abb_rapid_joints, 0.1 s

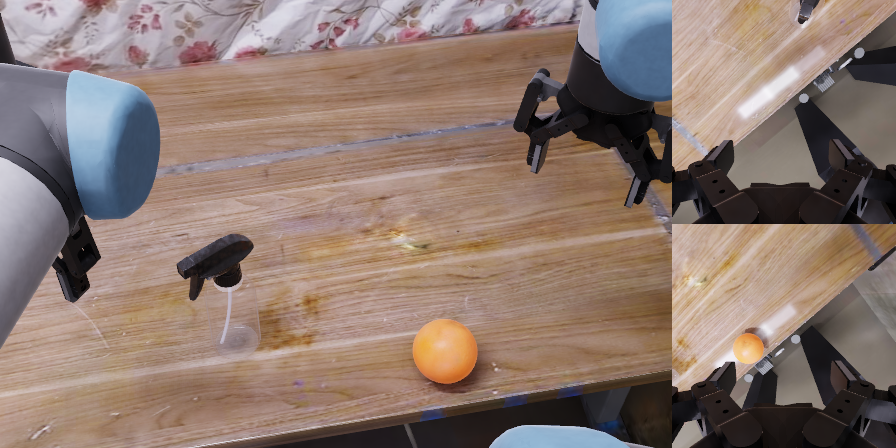R joints -205 -117 116 -90 -90 17, 332 -259 304, 1 -1 -100, -67 -74 0, 85. L joints -204 -116 116 -88 -91 17, 325 247 297, -3 0 -100, -66 -75 2, 85. Camera -191 87 845, 68 -14 -72, -20 -98 0
T_ROB_R: MoveAbsJ [-205.0,-116.7,115.8,-90.0,-90.2,16.9], vmax, fine, tool0;
T_ROB_R: g_MoveTo 85.0;
T_ROB_L: MoveAbsJ [-204.5,-116.4,115.9,-87.9,-90.6,16.6], vmax, fine, tool0;
T_ROB_L: g_MoveTo 85.0;

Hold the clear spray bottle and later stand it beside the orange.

T_ROB_R: MoveAbsJ [-205.4,-116.7,116.5,-90.5,-88.8,13.5], vmax, fine, tool0;
T_ROB_L: MoveAbsJ [-203.6,-116.6,116.9,-89.6,-91.6,17.8], vmax, fine, tool0;
T_ROB_L: g_MoveTo 45.0;
